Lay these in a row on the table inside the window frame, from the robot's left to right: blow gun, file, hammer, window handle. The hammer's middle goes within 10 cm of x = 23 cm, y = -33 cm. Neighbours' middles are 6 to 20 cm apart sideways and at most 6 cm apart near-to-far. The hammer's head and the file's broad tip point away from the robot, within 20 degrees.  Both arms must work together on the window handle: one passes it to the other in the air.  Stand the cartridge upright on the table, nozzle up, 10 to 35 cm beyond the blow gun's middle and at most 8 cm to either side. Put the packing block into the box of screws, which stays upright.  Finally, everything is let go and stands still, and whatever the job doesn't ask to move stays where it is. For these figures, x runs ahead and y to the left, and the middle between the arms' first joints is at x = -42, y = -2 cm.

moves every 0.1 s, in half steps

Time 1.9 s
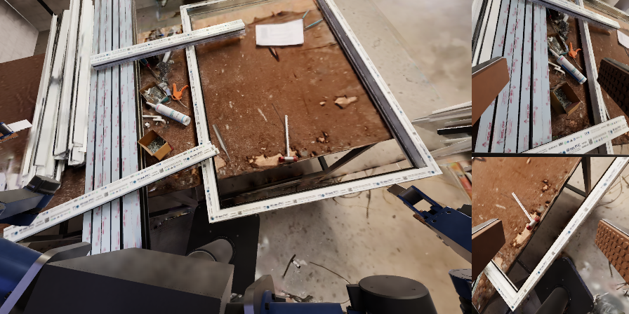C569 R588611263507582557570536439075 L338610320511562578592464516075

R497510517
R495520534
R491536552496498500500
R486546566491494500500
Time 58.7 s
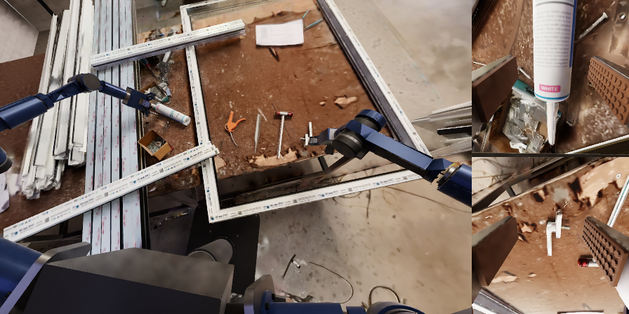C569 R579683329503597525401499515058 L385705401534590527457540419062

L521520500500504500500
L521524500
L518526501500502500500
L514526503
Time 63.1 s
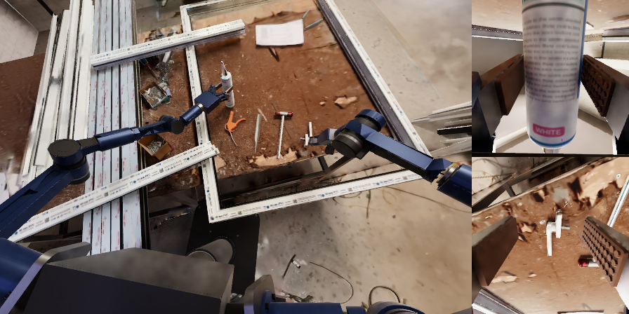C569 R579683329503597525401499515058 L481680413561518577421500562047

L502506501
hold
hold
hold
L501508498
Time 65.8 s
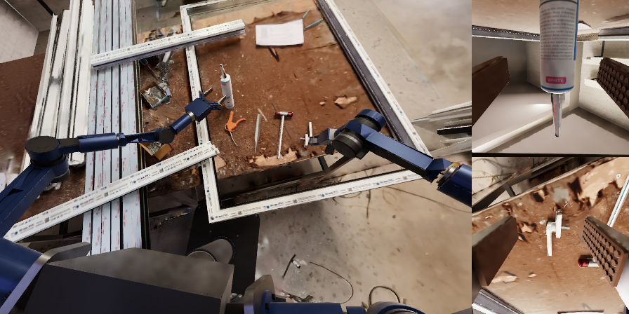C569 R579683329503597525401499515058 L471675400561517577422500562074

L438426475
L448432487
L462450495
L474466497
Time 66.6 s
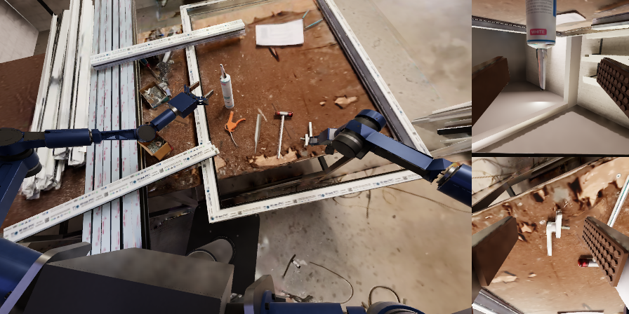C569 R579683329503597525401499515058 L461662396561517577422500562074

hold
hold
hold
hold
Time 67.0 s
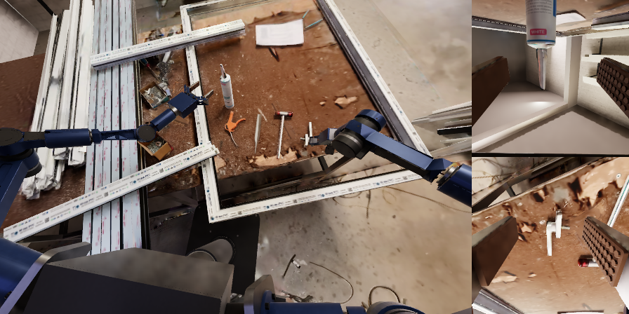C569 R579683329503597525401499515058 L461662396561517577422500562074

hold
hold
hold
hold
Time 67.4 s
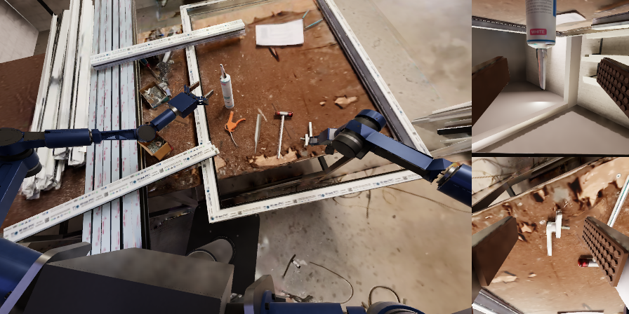C569 R579683329503597525401499515058 L461662396561517577422500562074

hold
hold
hold
hold
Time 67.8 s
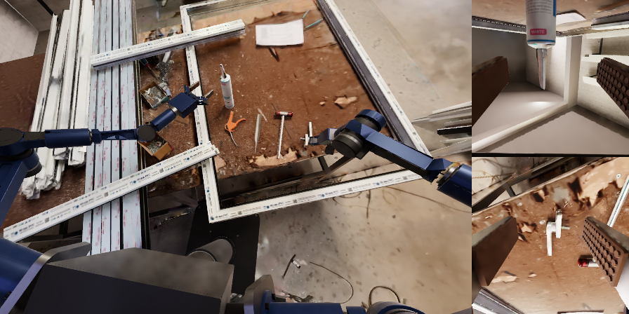C569 R579683329503597525401499515058 L461662396561517577422500562074

done
